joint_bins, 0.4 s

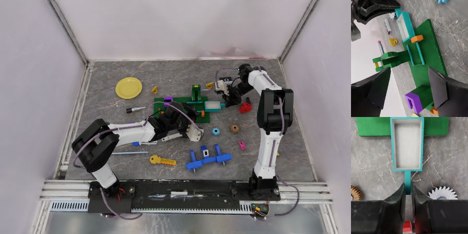R joints 2 126 98 -61 -35 -89, 419 -219 37, -2 58 -82, 100 3 -1, 10. L joints -48 97 50 13 8 79, 320 -36 108, 45 -71 -54, -52 29 -80, 70. Camera -160 0 962, 48 4 -88, 2 -100 -3

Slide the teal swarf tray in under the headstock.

129 130 130 126 127 127 0 128 128 128 128 128 128 206
